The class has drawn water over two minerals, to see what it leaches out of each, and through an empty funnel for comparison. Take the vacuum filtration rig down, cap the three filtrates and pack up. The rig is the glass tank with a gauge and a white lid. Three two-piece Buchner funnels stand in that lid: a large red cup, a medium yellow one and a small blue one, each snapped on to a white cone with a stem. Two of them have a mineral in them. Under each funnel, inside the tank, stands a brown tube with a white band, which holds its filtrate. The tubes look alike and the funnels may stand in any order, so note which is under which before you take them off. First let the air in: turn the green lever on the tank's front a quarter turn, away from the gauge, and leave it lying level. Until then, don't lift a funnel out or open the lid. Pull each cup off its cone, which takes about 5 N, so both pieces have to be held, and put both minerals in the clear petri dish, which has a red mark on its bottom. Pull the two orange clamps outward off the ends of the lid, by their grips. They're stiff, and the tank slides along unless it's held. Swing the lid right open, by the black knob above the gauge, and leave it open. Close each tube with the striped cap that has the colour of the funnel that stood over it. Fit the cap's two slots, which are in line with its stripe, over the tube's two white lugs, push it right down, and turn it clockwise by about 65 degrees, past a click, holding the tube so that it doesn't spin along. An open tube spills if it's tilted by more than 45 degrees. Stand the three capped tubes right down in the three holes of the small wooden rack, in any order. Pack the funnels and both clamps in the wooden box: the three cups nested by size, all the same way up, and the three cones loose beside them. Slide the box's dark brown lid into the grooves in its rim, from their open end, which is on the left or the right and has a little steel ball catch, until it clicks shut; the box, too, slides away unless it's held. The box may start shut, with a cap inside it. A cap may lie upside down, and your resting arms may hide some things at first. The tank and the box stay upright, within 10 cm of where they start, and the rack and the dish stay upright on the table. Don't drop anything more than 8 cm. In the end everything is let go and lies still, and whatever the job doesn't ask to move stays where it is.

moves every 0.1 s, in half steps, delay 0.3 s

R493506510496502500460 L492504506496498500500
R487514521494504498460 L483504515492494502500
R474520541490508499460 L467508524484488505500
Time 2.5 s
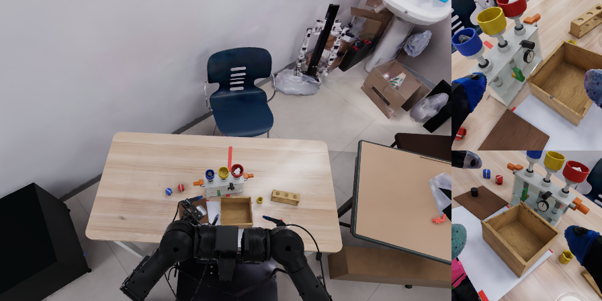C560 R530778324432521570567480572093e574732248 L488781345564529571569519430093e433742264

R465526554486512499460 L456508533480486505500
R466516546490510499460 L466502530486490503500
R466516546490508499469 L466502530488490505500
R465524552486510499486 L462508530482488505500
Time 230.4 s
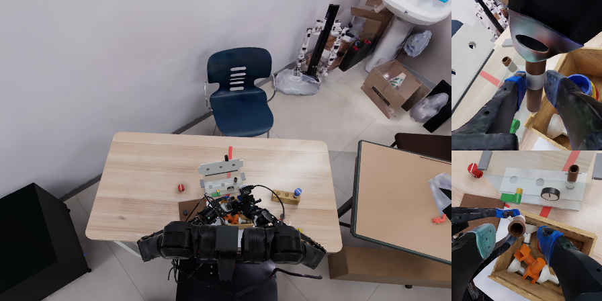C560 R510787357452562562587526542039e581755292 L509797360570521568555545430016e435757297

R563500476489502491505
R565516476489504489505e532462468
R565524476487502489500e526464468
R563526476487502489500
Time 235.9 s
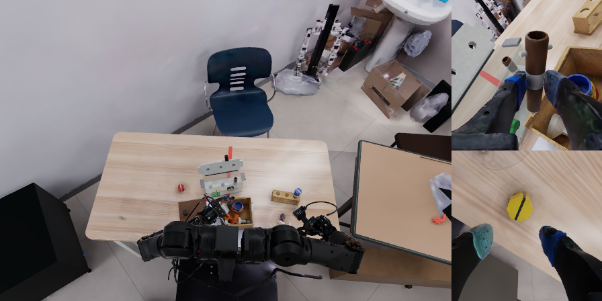C560 R588818328489598515579500561044e599725285 L509797360570521568555545430016e435757297

R504500504500472498500
R502508506500476500500
R498512504502486502500
R496514502502494502500
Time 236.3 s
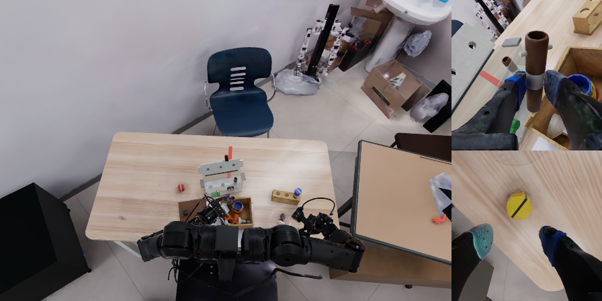C560 R589817328486598512562499579044e599725286 L509797360570521568555545430016e435757297

R498508502
R496502502
hold
hold
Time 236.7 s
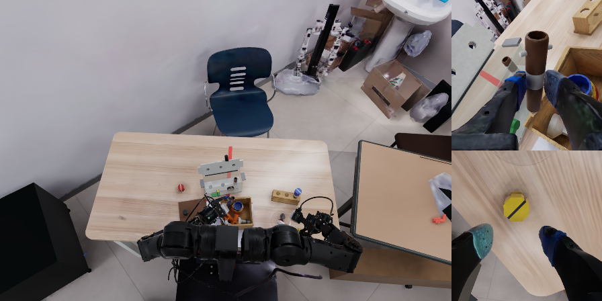C560 R589819329485598511554499584044e599728286 L509797360570521568555545430016e435757297

hold
R496510502
R496522502
R494530502
R496526502
R496522504e497512512
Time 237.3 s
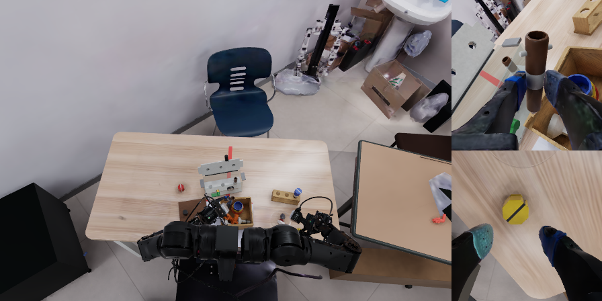C560 R589821329485598511553498585044e598729286 L509797360570521568555545430016e435757297

R498518502e499506516
R498514504
R500508504
R498510504
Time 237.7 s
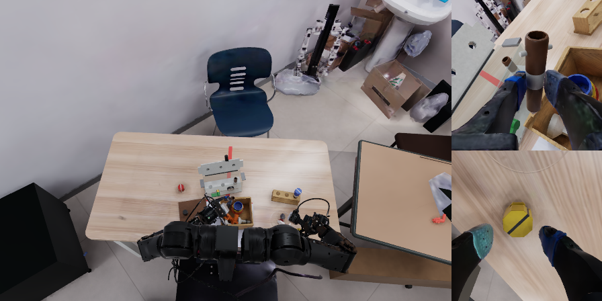C560 R588826329484598510553499585044e596734287 L509797360570521568555545430016e435757297

R500514502
R498512502
R498506502e503496512
R500502502e505492514
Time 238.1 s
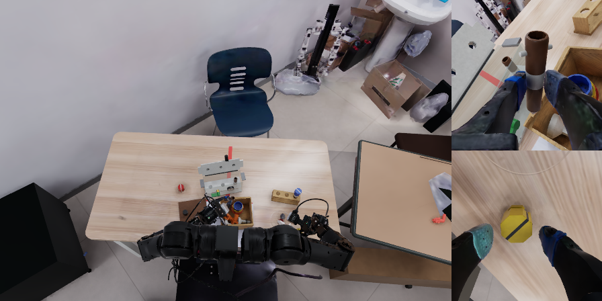C560 R588828329485598511553499585044e596735288 L509797360570521568555545430016e435757297

R504500502500500498471
R504500504500502498471
R502500502500502500483
R502500498500500500487
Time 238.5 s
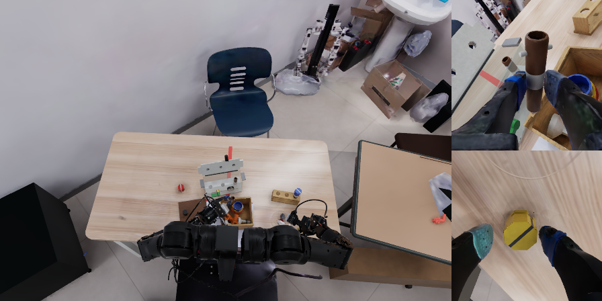C560 R587829329484598510553500585038e596736289 L509797360570521568555545430016e435757297

R502500500500500500487
R500500500500500500487
hold
hold
